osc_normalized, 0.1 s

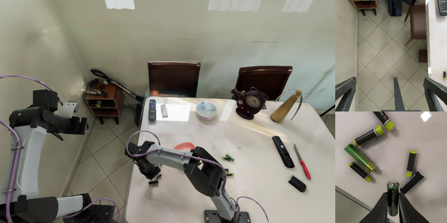R 178 49 56, 1 2 -100, -69 -73 -2, 14. L 277 356 305, 48 1 -88, -1 -100 -2, 90. Camera -109 -49 885, 64 2 -76, 4 -100 0

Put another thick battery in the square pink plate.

[0.044, -0.062, 0.022, 0.004, -0.002, 0.096, 0.82, 0.000, 0.000, 0.000, 0.000, 0.000, 0.000, -1.00]
